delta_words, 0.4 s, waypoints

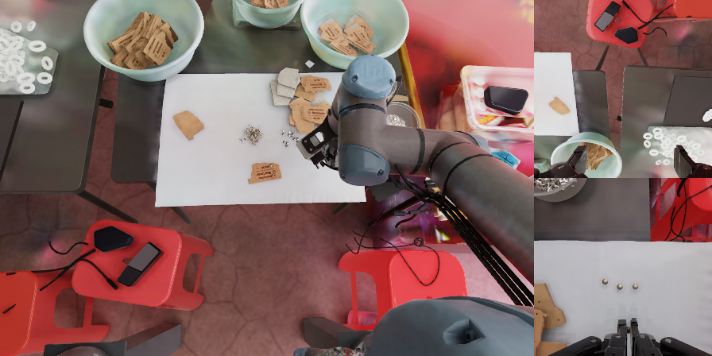R 176 717 307, 0 100 0, 1 0 -100, 6. L -423 350 182, -4 89 45, -100 -1 -6, 87. Camera 768, 4 95 32, 100 -4 0

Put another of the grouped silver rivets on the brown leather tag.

R left 152 down 1 near 19 ccw 10 close 5
